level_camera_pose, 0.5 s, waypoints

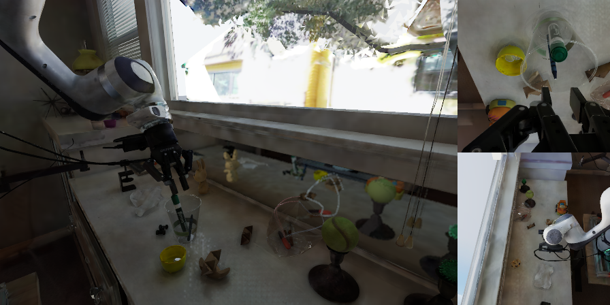R -131 242 517, 35 86 -38, 75 -1 66, 27. Camera 396, -1 28 96, 100 2 0
R467560379535586462575499566027

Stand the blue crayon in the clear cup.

R463551377527591469575500567087
